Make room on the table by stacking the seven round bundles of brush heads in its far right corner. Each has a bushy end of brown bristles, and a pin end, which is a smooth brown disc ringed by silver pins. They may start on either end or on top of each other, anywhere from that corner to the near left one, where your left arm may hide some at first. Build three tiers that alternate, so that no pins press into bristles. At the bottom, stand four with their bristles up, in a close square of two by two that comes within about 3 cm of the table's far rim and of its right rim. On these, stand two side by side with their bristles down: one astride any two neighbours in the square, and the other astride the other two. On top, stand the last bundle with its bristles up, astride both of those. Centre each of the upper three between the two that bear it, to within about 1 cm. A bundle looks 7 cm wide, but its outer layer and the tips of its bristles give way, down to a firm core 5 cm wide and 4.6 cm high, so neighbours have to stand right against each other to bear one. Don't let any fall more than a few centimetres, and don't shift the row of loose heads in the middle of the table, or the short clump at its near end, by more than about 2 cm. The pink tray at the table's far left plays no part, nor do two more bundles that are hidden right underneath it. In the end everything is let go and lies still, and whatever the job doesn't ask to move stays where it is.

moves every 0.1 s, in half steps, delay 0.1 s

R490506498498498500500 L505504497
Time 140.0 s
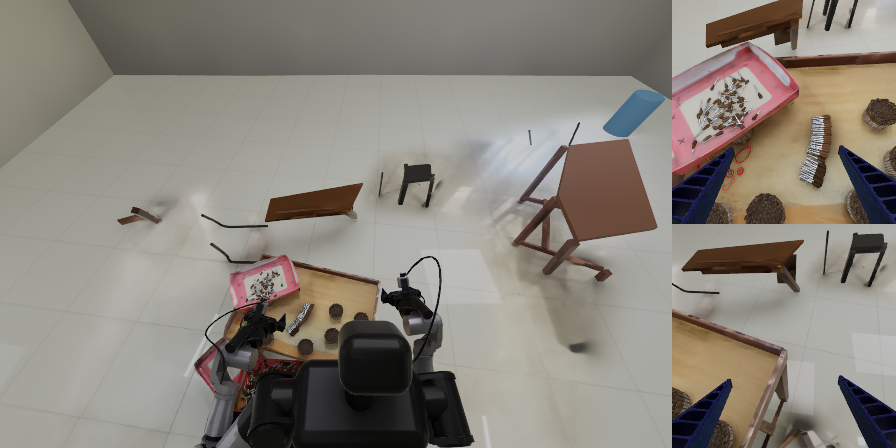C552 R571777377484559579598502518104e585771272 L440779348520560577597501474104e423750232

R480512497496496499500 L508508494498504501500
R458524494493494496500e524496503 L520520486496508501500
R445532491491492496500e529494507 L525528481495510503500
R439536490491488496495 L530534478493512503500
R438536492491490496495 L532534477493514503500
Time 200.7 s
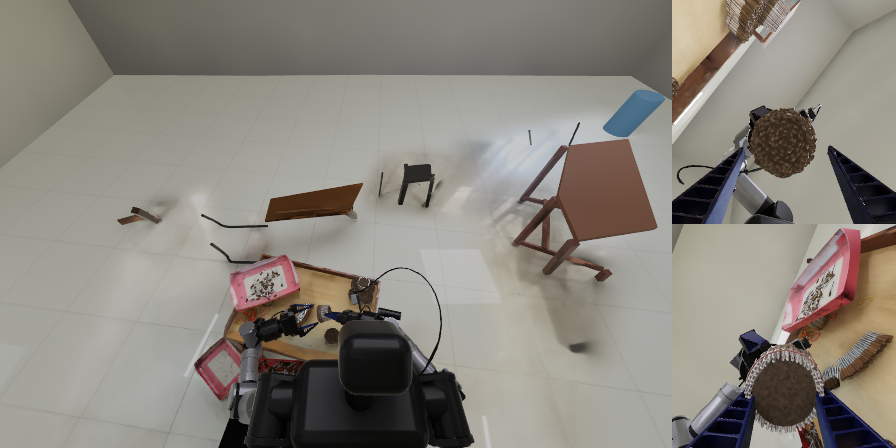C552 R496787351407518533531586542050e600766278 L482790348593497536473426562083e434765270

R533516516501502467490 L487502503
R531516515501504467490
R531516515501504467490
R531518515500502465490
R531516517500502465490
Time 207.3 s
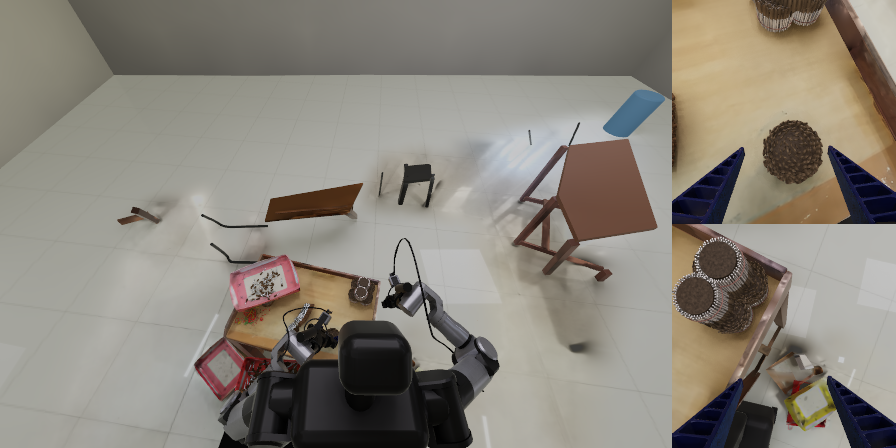C552 R573799369488591539596500528082e624741298 L501816337541579546583489445083e431765257

R521502490 L512504493506504508500
R516500493 L509502496505504505500
R513500495 L510502494503504503500
R511500496 L505502497503502503500
R509502496 L507500496503502503500
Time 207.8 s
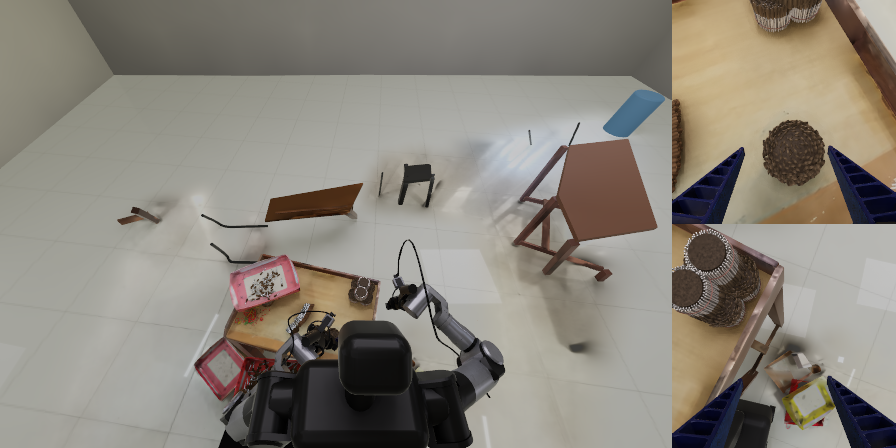C552 R578800367488591539596500528082e626740295 L502817337538579548581496442083e433765256

R509500496 L509500498503502503500
R509500496 L509500496503502503500
R507500497 L505502495
R505500497 L505500495
L504498499
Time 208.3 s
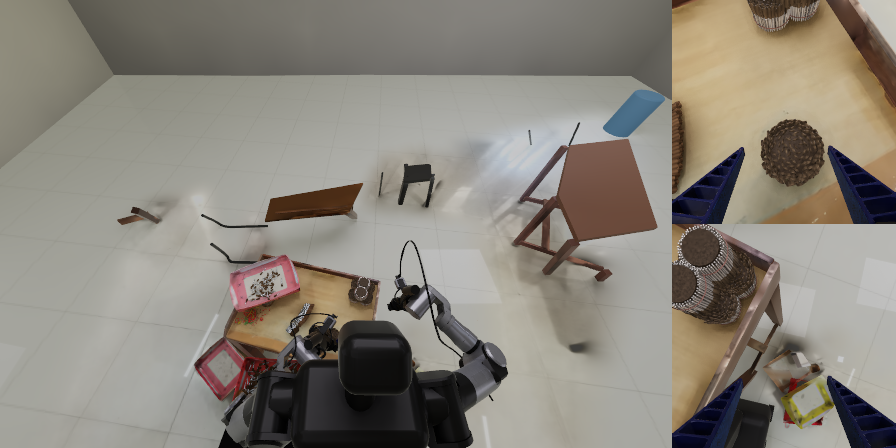C552 R579800366488591539596500528082e627739293 L502817336536579550581500441083e434766256

L504498499
L504498499
L504498499
hold
hold
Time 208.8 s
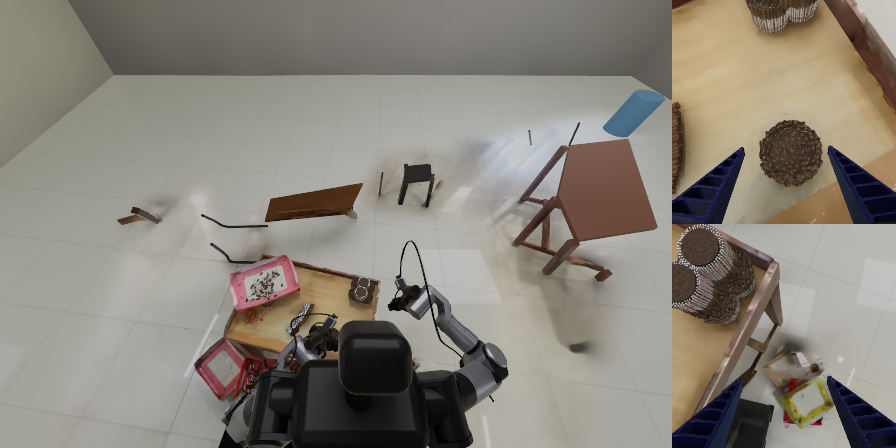C552 R580800366488591539596500528082e628739293 L503817336537579550581500441083e434766255

hold
L502510499
L504520499
L503542497
L505556497
L503556495500500502491
L501546496500500502491
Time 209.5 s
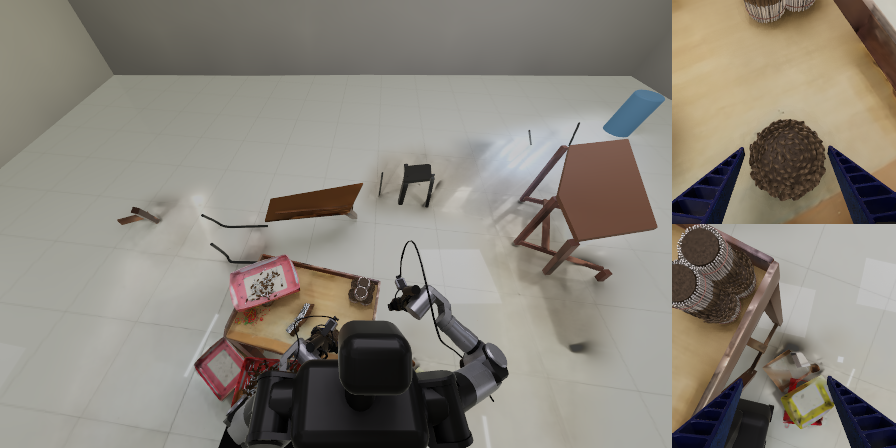C552 R580800366488591539596500528082e628739293 L504826336537578550581500441080e436767254

L499526496498500501468
L499510498498500501472
L500502500500500500474
L500504500500500500487
L498504500500500500488
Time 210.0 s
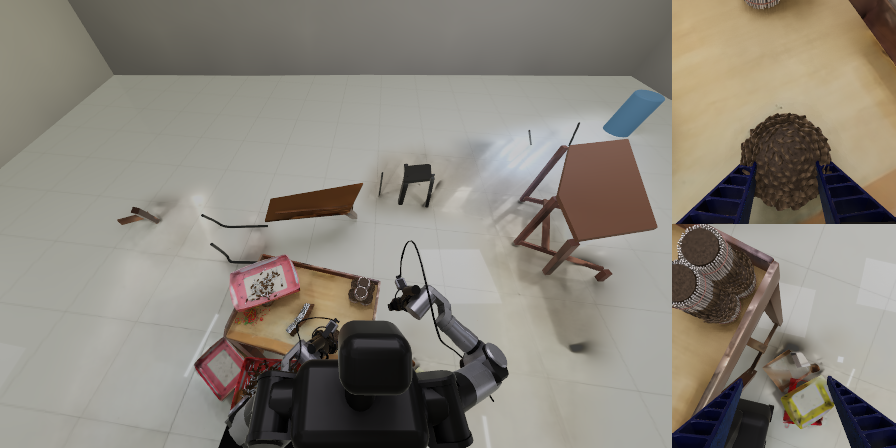C552 R580800366488591539596500528082e628739293 L505829336536578550581500441050e437767253

L498504500500500500488
L498482500500500500488
L498460500
L512446521
L522448540
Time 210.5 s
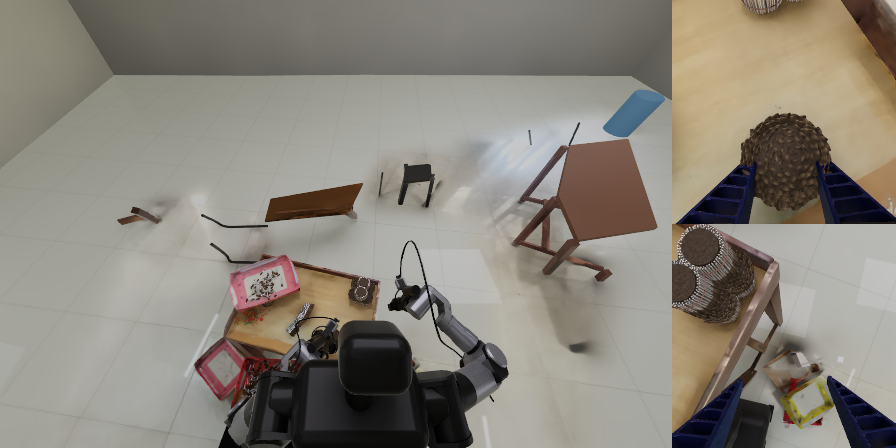C552 R580800366488591539596500528082e628739293 L505824336536579549581500441050e438767256

L531454552
L534460555
L532466555
L532466555
L532466555
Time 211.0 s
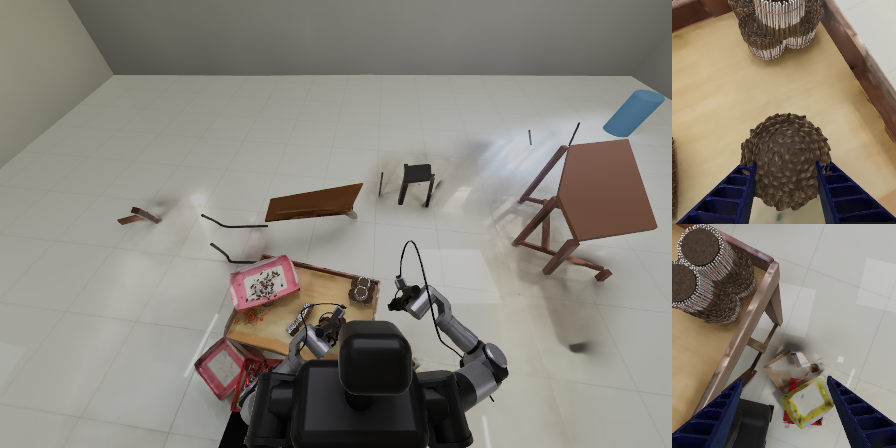C552 R580800366488591539596500528082e628739293 L513815349536579549580500441050e445770270

L532466555
L532466555
L532466555
L532466555e518480574
L531466554e513472575
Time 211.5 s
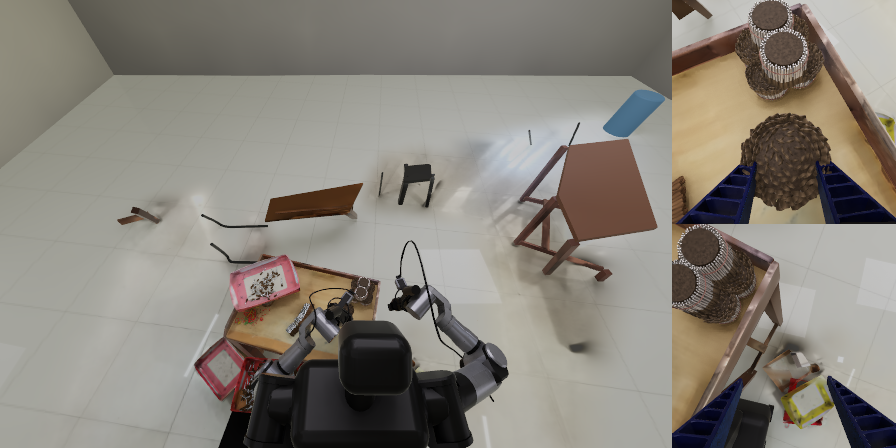C552 R580800366488591539596500528082e628739293 L522806362537579550581499441050e453768285

L528470549
L525474541
L521478534
L512486521e496478536
L509488516e490476535
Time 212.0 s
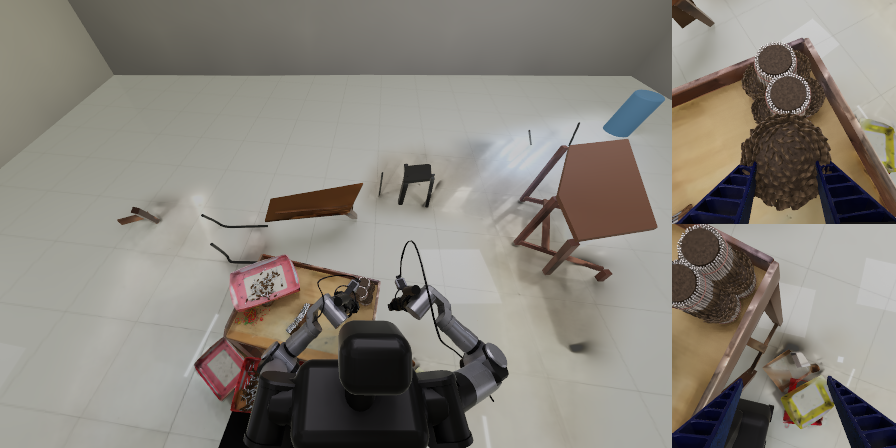C552 R580800366488591539596500528082e628739293 L528801371537579550581499441050e457764297

L508488520
L512488517
L511490513
L509490512e495482523
L507490512e492480525
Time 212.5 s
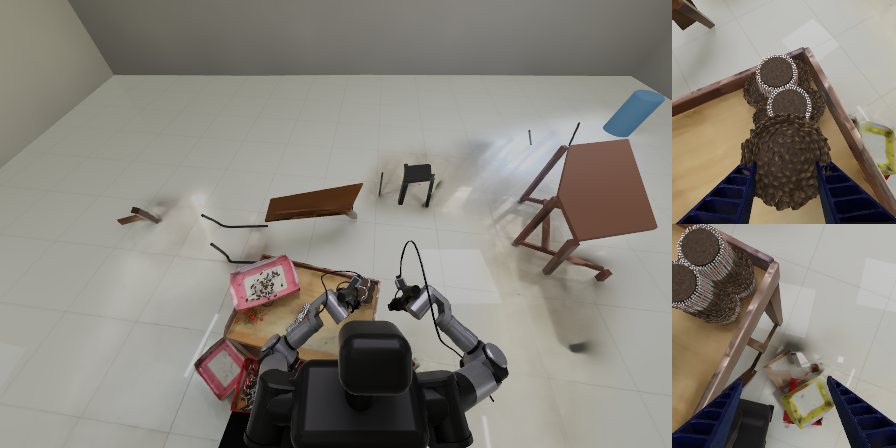C552 R580800366488591539596500528082e628739293 L530799374537579550581500441050e456760302

L504492511
L506494510
L506494510
L506494508
L505494505e495488513
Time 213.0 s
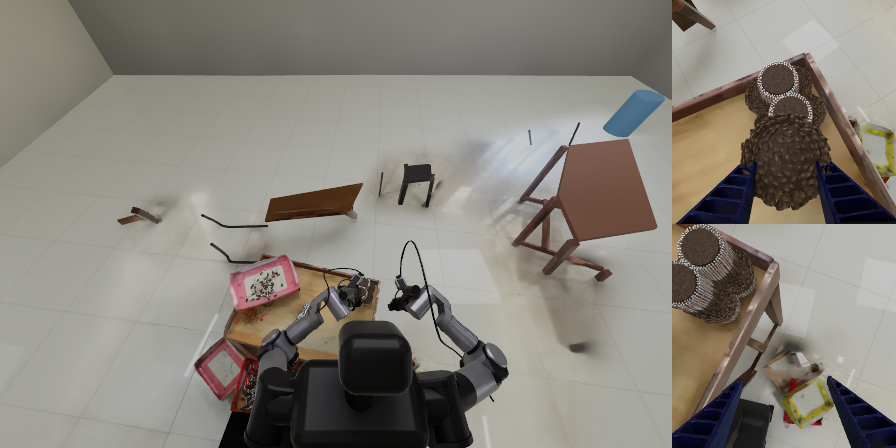C552 R580800366488591539596500528082e628739293 L530798376536579550581501441050e456758306

L503494503e493488513
L499496504
hold
L501498502
hold
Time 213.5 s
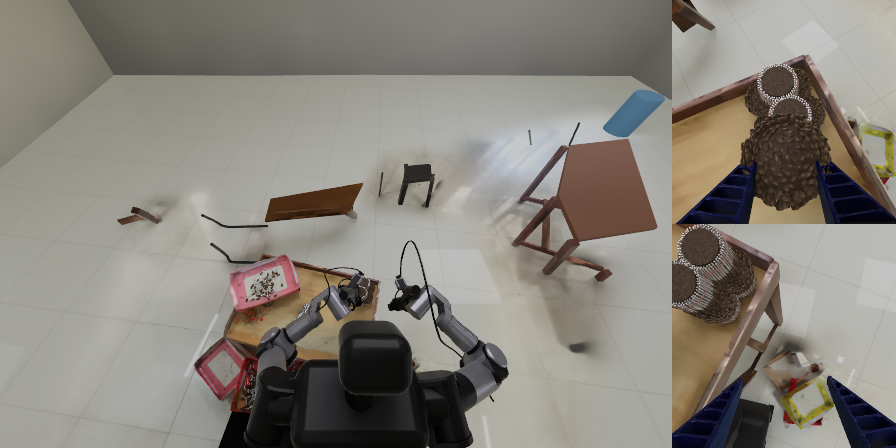C552 R580800366488591539596500528082e628739293 L531798377536579550581500441050e455756307

hold
hold
L504502509
L510504517
L524508530
L531510542
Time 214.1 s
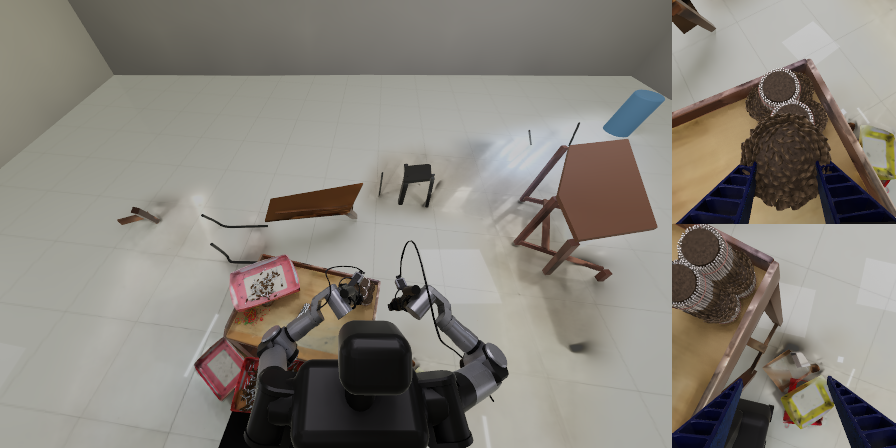C552 R580800366488591539596500528082e628739293 L533799381537578550581500441050e458754309

L532512546e533468536
L531514550e534462539
L526520547
L524524538
L514526520
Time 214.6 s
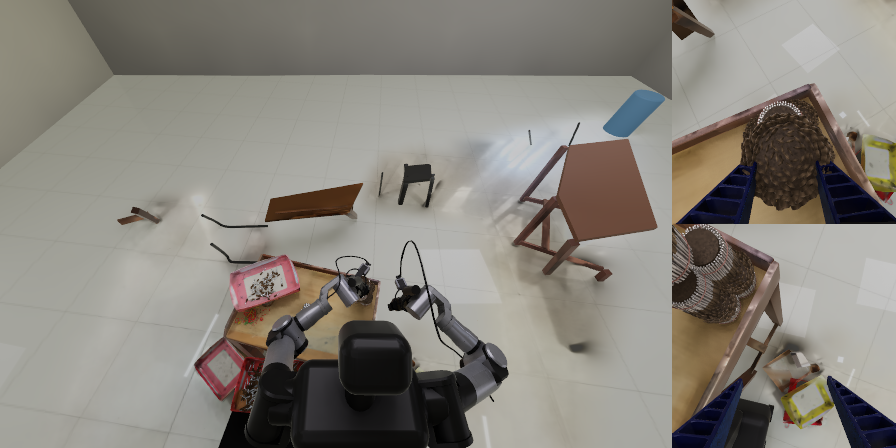C552 R580800366488591539596500528082e628739293 L541803393537578550581500441050e466748316

L503526503
L501518496498500501508e493488511
L501508496e491482514
L497500503501502502514
L500502500500502500512
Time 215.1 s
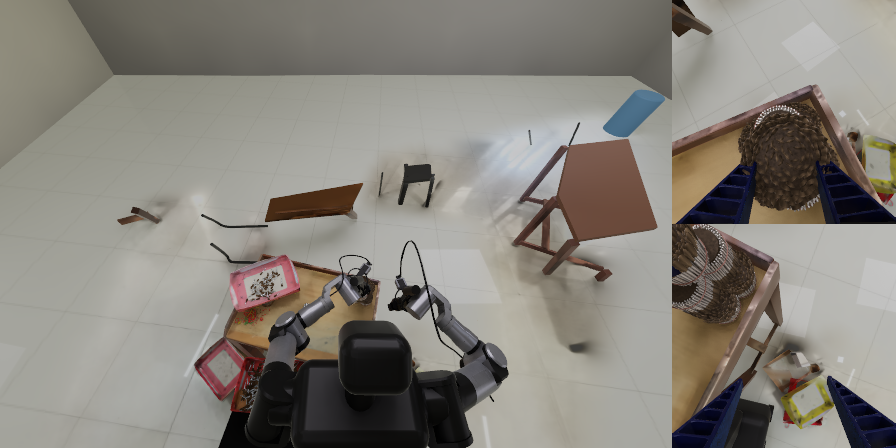C552 R580800366488591539596500528082e628739293 L542806393537579550581500441055e467746318

L497490497500500500513
L493478494500500502507
L491456486502500500517e471482512
L487438478500500498514e460480513
L484444470502504500510
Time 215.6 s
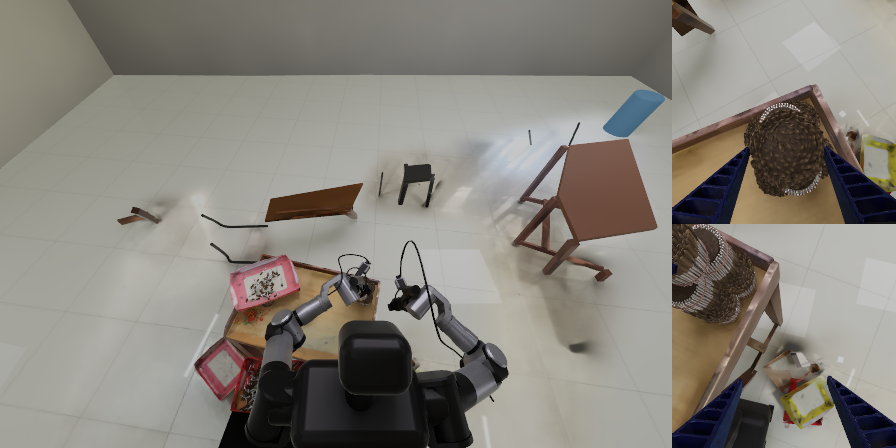C552 R580800366488591539596500528082e628739293 L539798390536579550581500442079e462744319

L481452467502502500505
L476462462
L476464462
L475466459
L475464459
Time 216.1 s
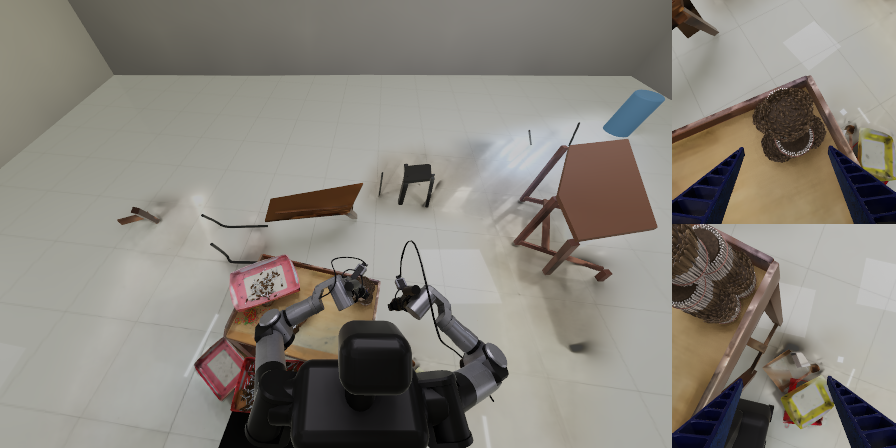C552 R580800366488591539596500528082e628739293 L532787381535579550581501441084e453743318

L487480475
L500494492
hold
hold
hold
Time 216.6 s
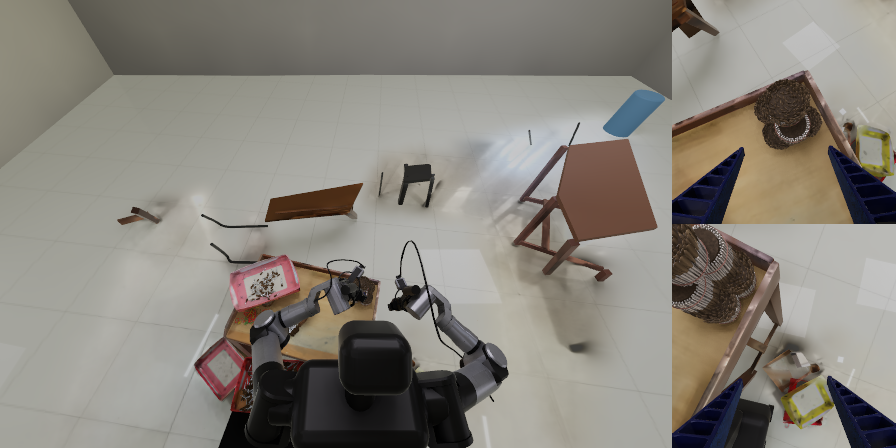C552 R580800366488591539596500528082e628739293 L530785378536579550581501441084e450743318

hold
hold
hold
hold
hold
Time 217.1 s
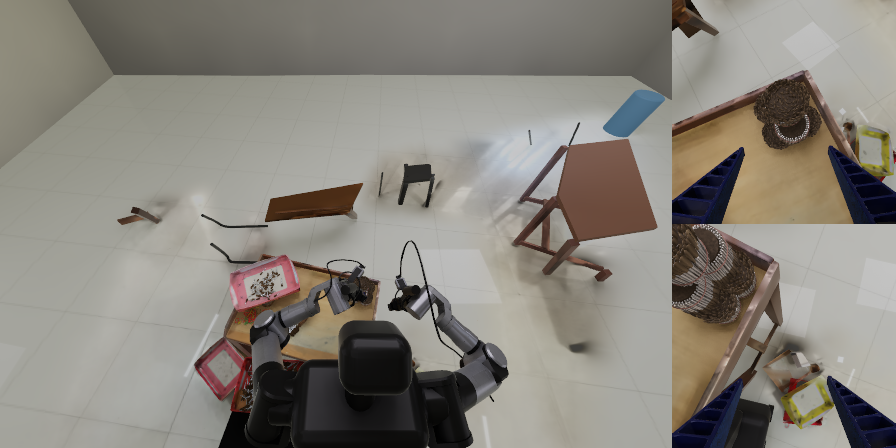C552 R580800366488591539596500528082e628739293 L530785378536579550581501441084e450743318

hold
hold
hold
hold
hold
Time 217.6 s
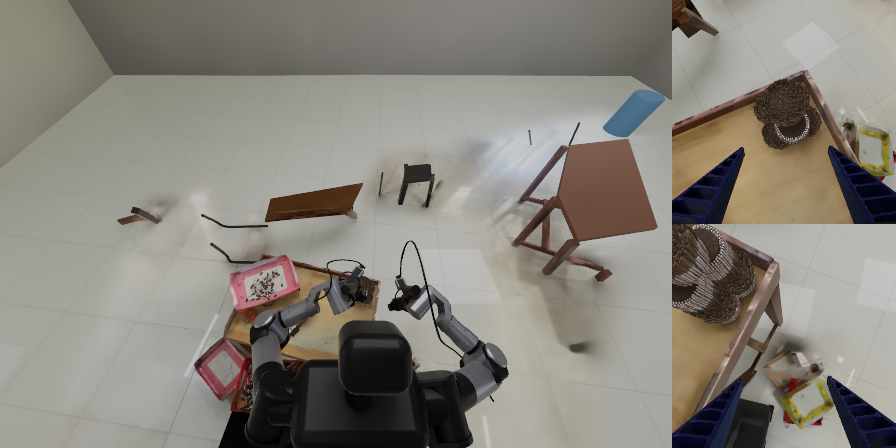C552 R580800366488591539596500528082e628739293 L530785378536579550581501441084e450743318

done
